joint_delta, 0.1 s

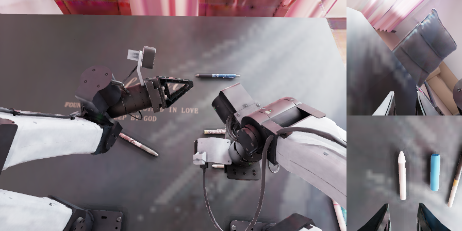R joints 30 75 44 -59 0 -61, 165 -135 59, -1 0 -100, 100 1 -1, 28. L joints -19 95 27 67 50 -48, 312 -9 177, 37 -93 -1, -61 -25 75, 22. Camera 59 -11 557, 41 6 -91, 7 -100 -3

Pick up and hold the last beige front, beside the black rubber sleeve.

R503501501500500500501 L502496500495500500501
